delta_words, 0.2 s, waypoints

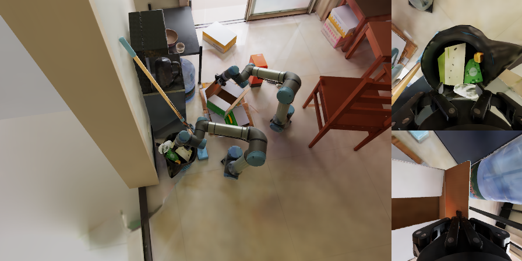R 190 2009 1501, -38 88 28, -68 -47 56, 0. L -132 1938 873, -21 95 22, -57 7 -82, 87. Camera 2271, 0 89 46, 100 0 0

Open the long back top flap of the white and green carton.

R left 13 up 8 away 12 tipright 1 L down 10 away 1 tipaway 0 open 1
